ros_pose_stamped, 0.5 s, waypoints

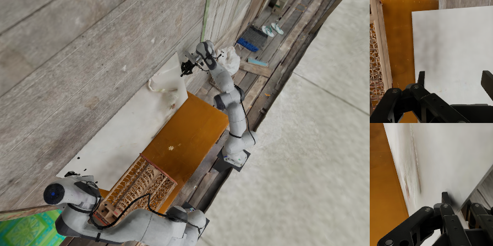R 707 -547 331, 27 78 -57, 94 -33 -1, 19. L 577 451 604, 30 -1 -96, 96 0 30, 75. Camera 119 186 1576, 22 -30 -93, -80 -60 0
right_pose: {position: {x: 0.7066, y: -0.5474, z: 0.3314}, orientation: {x: -0.725, y: -0.509, z: -0.376, w: 0.271}}
right_gripper: {position: 0.0187}
left_pose: {position: {x: 0.5772, y: 0.4515, z: 0.6035}, orientation: {x: 0.699, y: 0.700, z: 0.103, w: 0.108}}
left_gripper: {position: 0.0748}

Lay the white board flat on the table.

right_pose: {position: {x: 0.7041, y: -0.5472, z: 0.3323}, orientation: {x: -0.727, y: -0.506, z: -0.379, w: 0.267}}
right_gripper: {position: 0.0000}
left_gripper: {position: 0.0751}
